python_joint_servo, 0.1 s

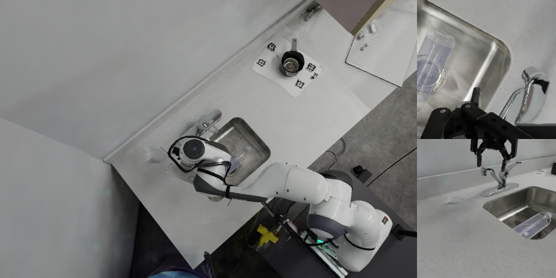R joints 6 33 19 -81 -12 121 92, 700 264 142, 13 6 -99, 90 42 14, 88. Camera 499 327 1437, 15 -14 -98, -69 -72 0
arm.servo_j([0.104, 0.578, 0.334, -1.409, -0.216, 2.105, 1.609])
arm.gripper.move(0.088)

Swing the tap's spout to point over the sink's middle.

arm.servo_j([0.060, 0.503, 0.344, -1.606, -0.227, 2.255, 1.522])
